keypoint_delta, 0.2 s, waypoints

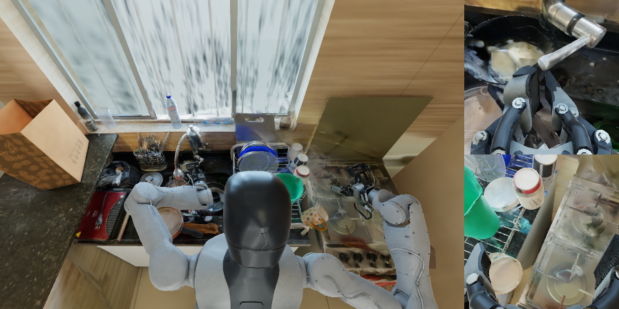R 488 805 477, -33 56 76, 92 1 40, 121. L -216 1030 702, -26 29 92, 96 0 27, 0. Camera 1246, 0 78 62, 100 0 0

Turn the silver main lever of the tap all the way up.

L502499500500500501500500501
